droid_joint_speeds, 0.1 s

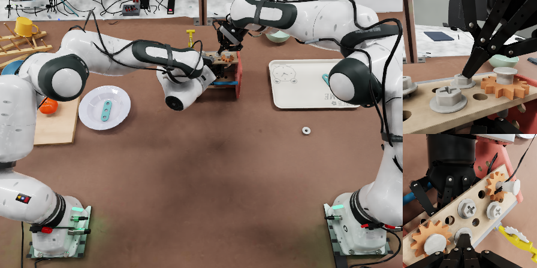R joints 31 38 -1 -84 33 132 -136, 632 -69 163, 0 46 -89, 55 74 38, 0. L joints -19 53 -33 -91 152 142 -146, 616 -58 106, 81 -47 -35, -45 -88 16, 32. Camera -188 -2 1049, 44 2 -90, -1 -100 -2

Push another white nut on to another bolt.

[0.01, -0.01, -0.01, -0.03, 0.01, 0.03, 0.04, 1.00, 0.00, -0.03, 0.03, 0.02, -0.10, 0.06, 0.13, 0.48]
